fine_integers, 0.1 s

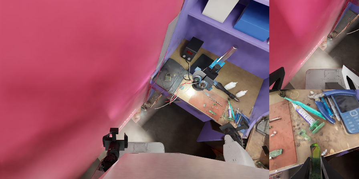R 286 -584 57, 51 -49 -70, -78 -60 -15, 16. L 214 162 161, 65 0 -76, 0 -100 0, 89. Base. Camera 162 60 992, 38 0 -92, 1 -100 0
28551,-58368,5660,24064,-12782,10922,1605,21365,16244,16056,29491,-71,10817,8902,0,0,0

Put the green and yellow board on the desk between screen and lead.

26954,-59965,5799,23175,-13774,10727,1266,21374,16215,16072,29473,-76,10824,8902,0,-1,-2
